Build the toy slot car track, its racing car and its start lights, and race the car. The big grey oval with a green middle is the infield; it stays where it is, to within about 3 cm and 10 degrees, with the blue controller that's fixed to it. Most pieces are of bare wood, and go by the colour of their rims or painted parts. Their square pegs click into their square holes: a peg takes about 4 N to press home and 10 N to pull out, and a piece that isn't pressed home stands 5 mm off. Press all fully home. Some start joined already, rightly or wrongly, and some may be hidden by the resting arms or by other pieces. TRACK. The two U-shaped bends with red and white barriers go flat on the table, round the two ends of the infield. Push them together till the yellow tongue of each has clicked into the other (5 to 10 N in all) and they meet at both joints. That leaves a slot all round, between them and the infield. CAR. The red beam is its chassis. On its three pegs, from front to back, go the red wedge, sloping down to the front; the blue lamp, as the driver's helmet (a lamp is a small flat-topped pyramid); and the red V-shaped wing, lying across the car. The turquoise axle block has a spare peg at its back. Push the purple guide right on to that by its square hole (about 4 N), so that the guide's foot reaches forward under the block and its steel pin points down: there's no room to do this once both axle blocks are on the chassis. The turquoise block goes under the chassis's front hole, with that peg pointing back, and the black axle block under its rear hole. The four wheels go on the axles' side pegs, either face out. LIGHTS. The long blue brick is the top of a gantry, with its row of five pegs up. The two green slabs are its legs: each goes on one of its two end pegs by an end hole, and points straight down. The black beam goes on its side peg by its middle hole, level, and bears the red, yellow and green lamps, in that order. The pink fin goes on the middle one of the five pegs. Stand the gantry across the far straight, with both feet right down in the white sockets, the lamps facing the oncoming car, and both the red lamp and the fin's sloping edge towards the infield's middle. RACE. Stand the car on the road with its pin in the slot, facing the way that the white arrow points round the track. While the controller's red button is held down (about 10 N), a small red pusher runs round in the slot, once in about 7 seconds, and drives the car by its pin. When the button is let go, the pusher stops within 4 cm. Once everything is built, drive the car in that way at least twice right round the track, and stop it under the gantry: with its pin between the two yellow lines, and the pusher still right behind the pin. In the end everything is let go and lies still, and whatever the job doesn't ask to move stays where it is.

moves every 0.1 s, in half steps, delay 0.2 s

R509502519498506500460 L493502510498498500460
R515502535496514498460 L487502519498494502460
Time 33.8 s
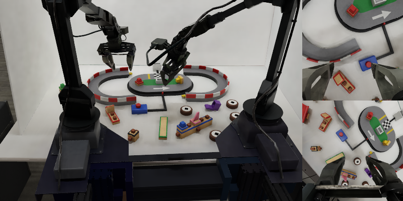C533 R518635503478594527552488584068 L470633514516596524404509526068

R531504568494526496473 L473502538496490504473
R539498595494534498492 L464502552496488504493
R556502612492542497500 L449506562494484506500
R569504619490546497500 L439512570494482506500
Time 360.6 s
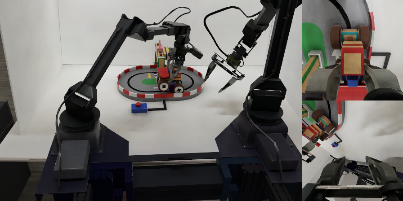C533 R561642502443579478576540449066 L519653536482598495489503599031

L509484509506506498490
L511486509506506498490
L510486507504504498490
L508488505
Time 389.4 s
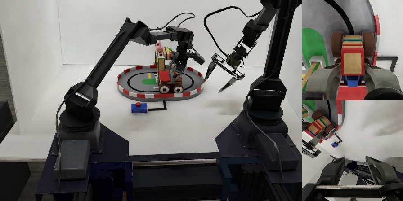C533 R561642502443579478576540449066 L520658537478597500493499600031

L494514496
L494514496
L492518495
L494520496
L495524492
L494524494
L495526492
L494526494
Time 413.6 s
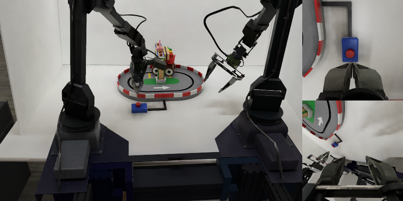C533 R561642502443579478576540449066 L483653503501600499492501600000

L507476509
L507484509
L507486511
L507486509
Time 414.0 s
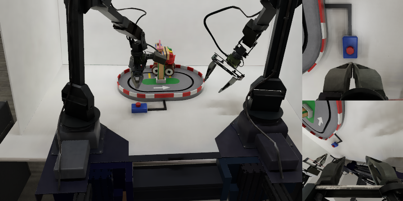C533 R561642502443579478576540449066 L483648503501600499492501600000

L507486509
L506490506
L504494502
L502496502
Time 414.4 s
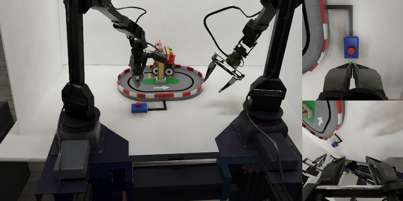C533 R561642502443579478576540449066 L484647504501600500492500600000

hold
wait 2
L500500500500500500540
L500502500500500500540
L500502500500500500540
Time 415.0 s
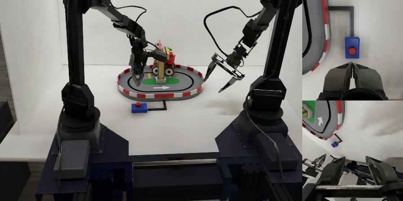C533 R561642502443579478576540449066 L484646504502600500492500600005

L500502500500500500537
L500502500500500500524
L500502498500500500510
hold
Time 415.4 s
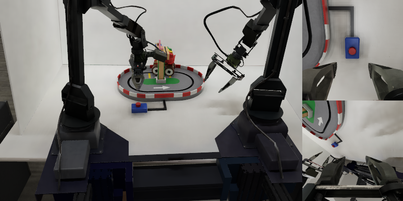C533 R561642502443579478576540449066 L484646504502600500492500600062

hold
hold
hold
hold
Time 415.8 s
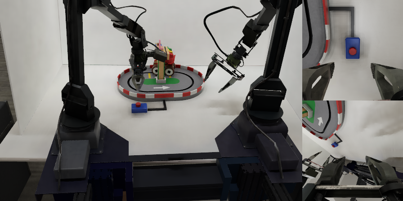C533 R561642502443579478576540449066 L484646504502600501492499600067

hold
hold
hold
hold
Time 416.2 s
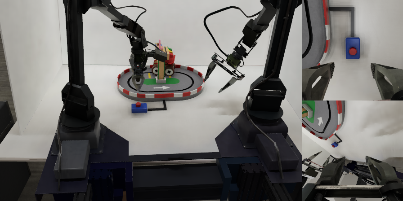C533 R561642502443579478576540449066 L484646504502600501492499600067

hold
hold
hold
hold
